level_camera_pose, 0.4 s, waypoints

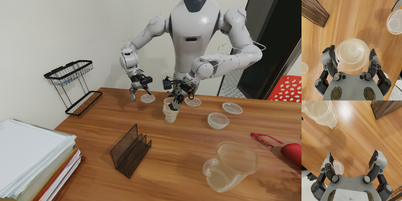R -67 426 615, 31 82 -48, -83 -1 -55, 114. L 96 421 552, -58 82 -4, -6 1 100, 97. Camera 565, -2 58 81, 100 4 0
R483606404531582452417499445114 L524605388442582496494501600097

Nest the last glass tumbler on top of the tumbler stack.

R483606404531583453417500445114 L524608388442582497495500600056
